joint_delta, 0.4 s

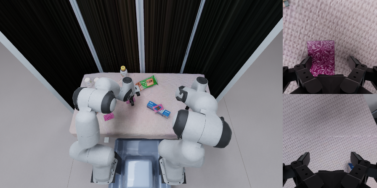R joints -17 -7 -4 -150 -1 142 57, 397 -401 150, -1 0 -100, -85 53 1, 85. L joints -11 27 -7 -129 8 155 2, 506 75 14, 0 0 -100, -95 -32 0, 77. Camera -160 -48 1256, 51 2 -86, 1 -100 -2

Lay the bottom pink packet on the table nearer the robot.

R500500500500500500500501 L511493498511498482503499
